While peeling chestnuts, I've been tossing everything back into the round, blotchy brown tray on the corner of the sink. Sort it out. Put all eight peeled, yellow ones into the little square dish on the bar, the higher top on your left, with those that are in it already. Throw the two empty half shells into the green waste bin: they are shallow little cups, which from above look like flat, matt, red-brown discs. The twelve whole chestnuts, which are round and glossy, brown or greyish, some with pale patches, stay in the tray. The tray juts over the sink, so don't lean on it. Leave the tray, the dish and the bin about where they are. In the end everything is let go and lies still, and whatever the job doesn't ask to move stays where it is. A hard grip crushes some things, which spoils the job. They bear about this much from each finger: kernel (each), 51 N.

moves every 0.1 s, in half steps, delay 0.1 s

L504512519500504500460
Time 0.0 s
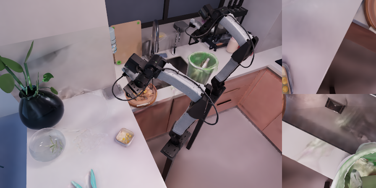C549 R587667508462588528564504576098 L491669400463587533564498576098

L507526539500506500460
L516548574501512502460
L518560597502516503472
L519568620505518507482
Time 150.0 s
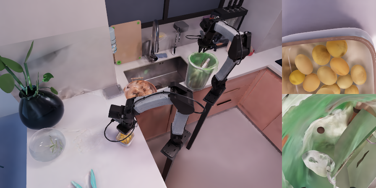C549 R611698520491598518600509502029 L477729369478598501556511582012

L508494490
L509494496
L510494500
L509494503
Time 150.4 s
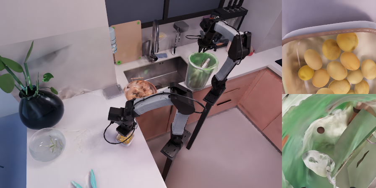C549 R611698520491598518600509502029 L476729367478598502557511582012

L509494503
L508494504
L507492503
L502492503
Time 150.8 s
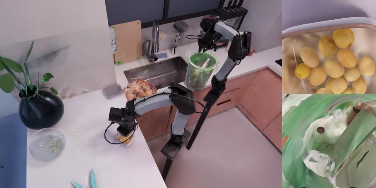C549 R611698520491598518600509502029 L477729367479598502557511581012

L501496502
hold
hold
hold
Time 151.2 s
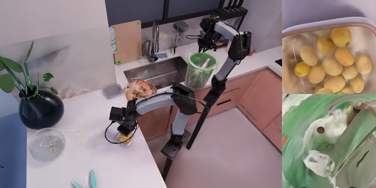C549 R611698520491598518600509502029 L478728367477597503558511581012

hold
L506512491
L513524479
L511536478
L502538482
L490530492500502507500
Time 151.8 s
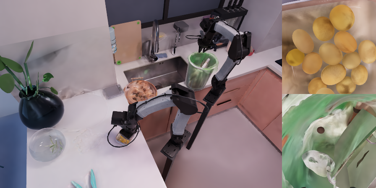C549 R611698520491598518600509502029 L482733364481598503557509582012

L484524498500502507500
L483516500500502507514
L486512500501500504512
L488494501499500503507
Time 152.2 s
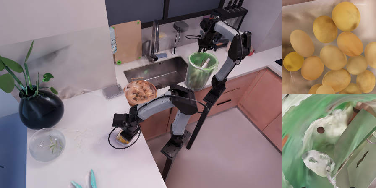C549 R611698520491598518600509502029 L481736364478597503557511581020

L493478500
L493454500
L490428500
L486414500
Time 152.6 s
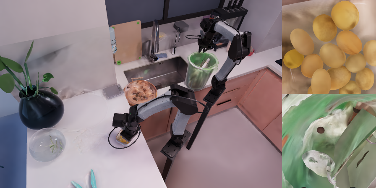C549 R611698520491598518600509502029 L481733364478598503557510581023

L493418500
L502434499
L507446500
L504452499
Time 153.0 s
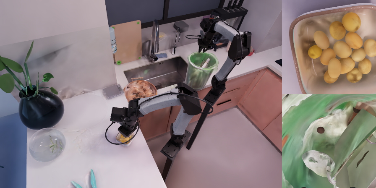C549 R611698520491598518600509502029 L479722364476597503557512581023

L500456500
L497460499
L497464499
L496466501
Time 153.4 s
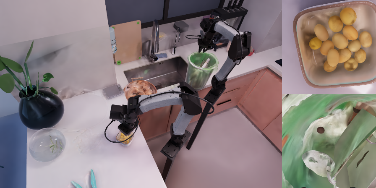C549 R611698520491598518600509502029 L480718364478597503557511581023

L494468499
L493472500
L493478500
L493482500
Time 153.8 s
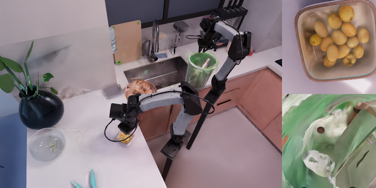C549 R611698520491598518600509502029 L481715364479598503558510581023

L490482500
L488482501
L488482501
L490484500
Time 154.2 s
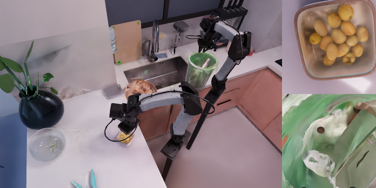C549 R611698520491598518600509502029 L480715364478598503558510581023

L494490499
hold
hold
hold
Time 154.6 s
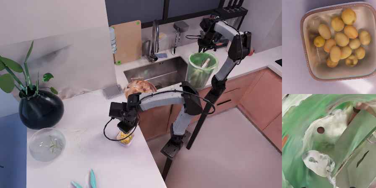C549 R611698520491598518600509502029 L480713364477597503557511581023

hold
hold
hold
hold
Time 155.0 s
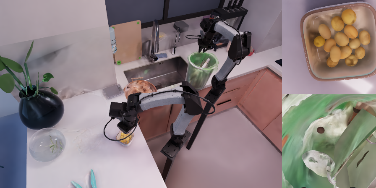C549 R611698520491598518600509502029 L479713364477597503557511581023

hold
hold
hold
hold
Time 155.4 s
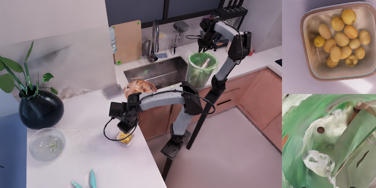C549 R611698520491598518600509502029 L479713364477597503557511581023

hold
hold
hold
hold
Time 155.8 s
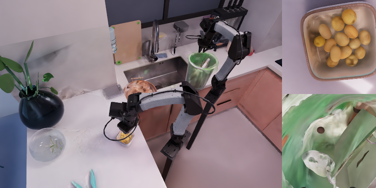C549 R611698520491598518600509502029 L479713364477597503557511581023

done
